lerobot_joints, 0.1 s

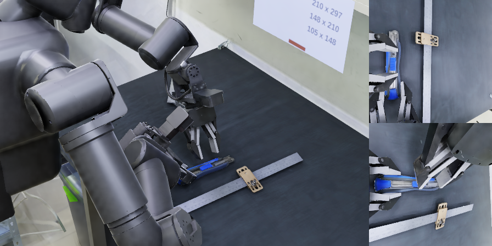R joints -7 -43 53 -129 -75 18 -78, 332 -120 21, 64 -7 -77, -10 -99 0, 36. L joints -73 17 -91 -93 44 50 -30, 398 -120 61, -5 -50 -87, -99 11 0, 42. Camera -327 -981 1020, 48 63 -61, 80 -60 0
{"right_j1.pos": -7.3, "right_j2.pos": -42.7, "right_j3.pos": 52.9, "right_j4.pos": -128.8, "right_j5.pos": -75.4, "right_j6.pos": 18.3, "right_j7.pos": -78.2, "right_grip.pos": 33, "left_j1.pos": -73.4, "left_j2.pos": 16.7, "left_j3.pos": -91.4, "left_j4.pos": -92.8, "left_j5.pos": 43.6, "left_j6.pos": 49.9, "left_j7.pos": -29.9, "left_grip.pos": 39}

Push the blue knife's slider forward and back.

{"right_j1.pos": -7.1, "right_j2.pos": -42.6, "right_j3.pos": 52.9, "right_j4.pos": -128.6, "right_j5.pos": -75.3, "right_j6.pos": 18.3, "right_j7.pos": -78.0, "right_grip.pos": 19, "left_j1.pos": -72.5, "left_j2.pos": 15.8, "left_j3.pos": -91.8, "left_j4.pos": -91.6, "left_j5.pos": 43.2, "left_j6.pos": 49.3, "left_j7.pos": -29.3, "left_grip.pos": 40}
